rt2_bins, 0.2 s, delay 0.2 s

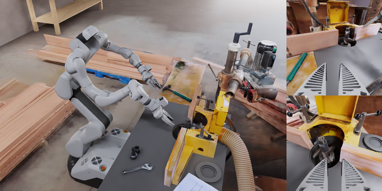R 680 -157 170, 62 28 -73, 38 -93 -3, 44. L 449 256 141, 78 -38 -50, -43 -90 0, 41. Camera 955 -1459 1288, -29 77 -56, 94 35 0

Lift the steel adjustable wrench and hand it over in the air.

0 111 90 126 129 125 143 158 128 128 128 128 128 128 165
